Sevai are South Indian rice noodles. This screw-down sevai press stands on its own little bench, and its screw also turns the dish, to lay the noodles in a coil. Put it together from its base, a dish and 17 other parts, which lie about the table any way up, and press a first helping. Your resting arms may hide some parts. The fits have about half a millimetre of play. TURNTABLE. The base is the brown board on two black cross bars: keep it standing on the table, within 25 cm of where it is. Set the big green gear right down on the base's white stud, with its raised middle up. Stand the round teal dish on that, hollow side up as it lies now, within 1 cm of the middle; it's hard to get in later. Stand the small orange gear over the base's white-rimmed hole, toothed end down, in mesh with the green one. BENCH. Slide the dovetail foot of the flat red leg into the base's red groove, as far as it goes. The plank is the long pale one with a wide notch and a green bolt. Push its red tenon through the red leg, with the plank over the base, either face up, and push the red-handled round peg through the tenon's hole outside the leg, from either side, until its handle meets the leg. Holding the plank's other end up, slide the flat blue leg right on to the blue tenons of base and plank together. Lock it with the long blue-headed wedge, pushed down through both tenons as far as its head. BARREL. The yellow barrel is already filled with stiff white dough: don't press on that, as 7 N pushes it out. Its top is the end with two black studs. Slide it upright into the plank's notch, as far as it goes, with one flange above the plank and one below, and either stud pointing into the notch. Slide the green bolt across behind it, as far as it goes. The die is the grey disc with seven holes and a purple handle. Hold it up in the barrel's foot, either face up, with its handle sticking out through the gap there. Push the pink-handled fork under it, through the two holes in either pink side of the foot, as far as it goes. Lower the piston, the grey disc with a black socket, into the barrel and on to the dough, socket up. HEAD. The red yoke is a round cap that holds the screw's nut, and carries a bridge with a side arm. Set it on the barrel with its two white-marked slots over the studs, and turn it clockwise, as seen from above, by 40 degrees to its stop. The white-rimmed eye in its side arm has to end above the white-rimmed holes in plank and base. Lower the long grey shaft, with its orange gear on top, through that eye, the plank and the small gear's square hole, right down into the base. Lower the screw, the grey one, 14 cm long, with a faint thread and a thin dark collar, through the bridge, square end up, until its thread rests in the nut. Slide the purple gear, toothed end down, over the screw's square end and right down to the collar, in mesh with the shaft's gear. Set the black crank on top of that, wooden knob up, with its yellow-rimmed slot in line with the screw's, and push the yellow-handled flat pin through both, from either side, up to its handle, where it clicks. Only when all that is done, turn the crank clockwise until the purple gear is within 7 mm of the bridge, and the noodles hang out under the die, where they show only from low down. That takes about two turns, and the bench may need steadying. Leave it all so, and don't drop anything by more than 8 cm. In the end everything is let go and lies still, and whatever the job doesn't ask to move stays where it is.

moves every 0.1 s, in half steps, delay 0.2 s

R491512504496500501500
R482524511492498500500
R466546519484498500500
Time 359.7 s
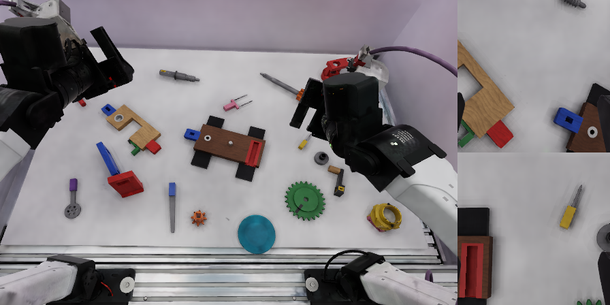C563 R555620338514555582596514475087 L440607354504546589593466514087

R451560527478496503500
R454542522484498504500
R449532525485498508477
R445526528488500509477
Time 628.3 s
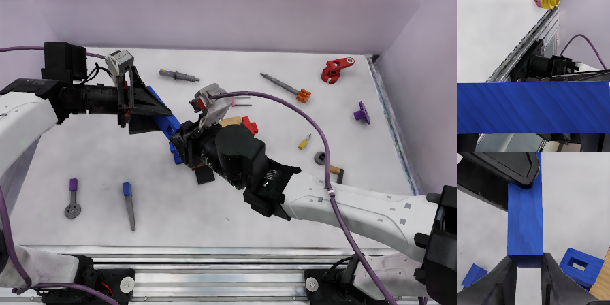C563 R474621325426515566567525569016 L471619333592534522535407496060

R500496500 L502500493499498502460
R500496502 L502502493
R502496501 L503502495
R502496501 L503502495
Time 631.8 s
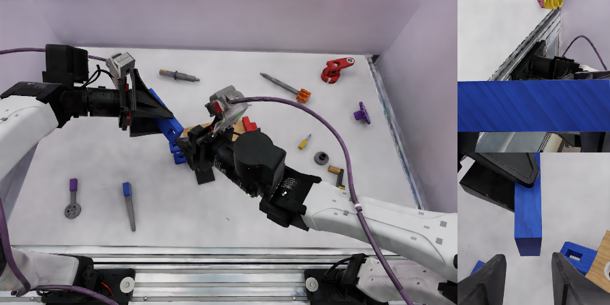C563 R480616321427511567567526569030 L472619331591535522537407497060

R511532487494498493500
R506530492494500493500
R504534493494500491500
R504534493494500491500
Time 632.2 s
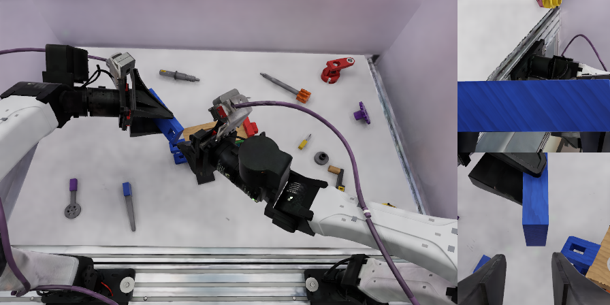C563 R481615319426511566567526570030 L472619331591535522536407497060

R504532493494500493500
R505528495496500493500
R503522495
R500510498
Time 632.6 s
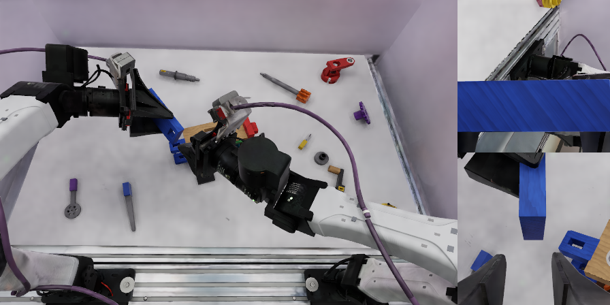C563 R482617318426513566567525570030 L472619331591535522536407497060

hold
hold
hold
hold
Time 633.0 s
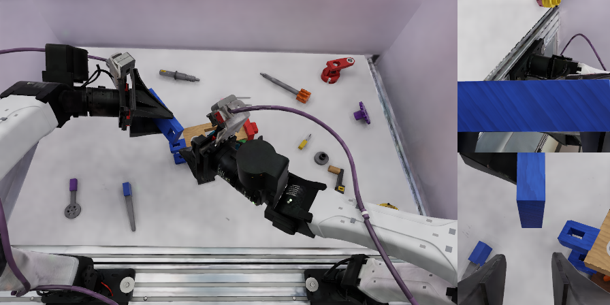C563 R482619318426515566567525570030 L472619331591535522536407497060

hold
R499506502497504505510 L494500491507502502490
R499510502494508508510 L487500482514504505490
R496518501487516515507 L479506472523508509490
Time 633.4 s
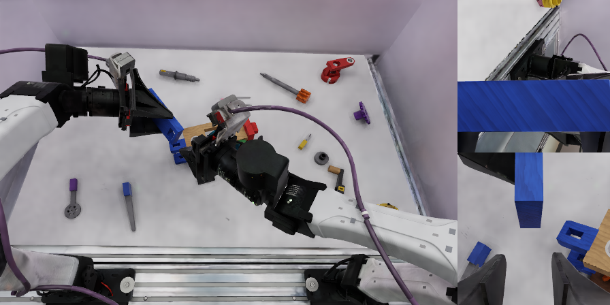C563 R482619318426515566568525569031 L472619331591535522537407497060

R494520501483524525500 L474510461531512511490
R492522502480530534500 L472518453539516515490
R493520506477536541500 L471528448544518518490
R494514510479540547500 L473542449544520520490
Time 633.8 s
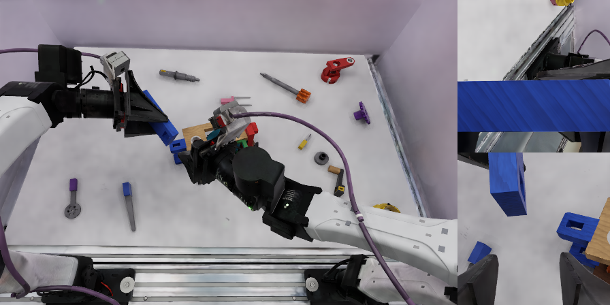C563 R482623317430516570571530564039 L469619330590536523540409486060

R497508511479542550500 L474548453544520520490
R497508511480542552500 L476554461545522522490
R499506513480542554500 L475556465545522522490
R501506512483540556500 L479560472545522524490
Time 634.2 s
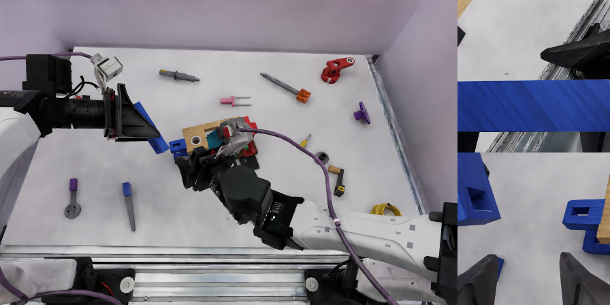C563 R481628316440514579574547548039 L465622324589538524545419463060

R502508510485540557500 L479564474545522524490
R502512510485540557500 L481568482546522526490
R502512508485540557500 L481572488546522528490
R502514508488538559500 L483576496546520528490
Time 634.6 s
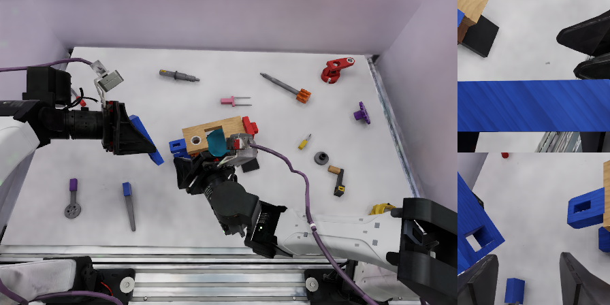C563 R480632316452510587570565531039 L462628321589540522545433441060

R504514509490538558500 L484578502548520527490
R502516510490538560500 L486582510550522527490
R502518508492538560500 L488582517550522529490
R499518506495538563500 L492586525550524529490
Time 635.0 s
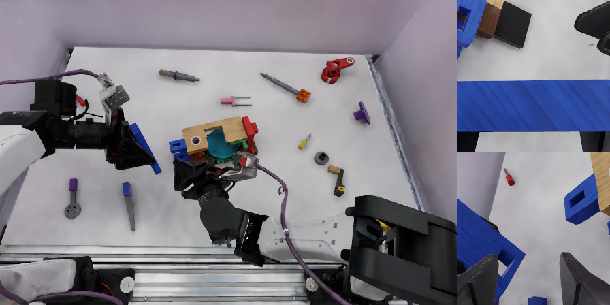C563 R479637316466507594558580516039 L460637320587544522543451424060

R496516507497536565500 L493594531548524527490
R496518507498536566500 L497598532544524526490
R498522507498536566500 L500596533542524527490
R498524507499534562500 L507592535539522525490
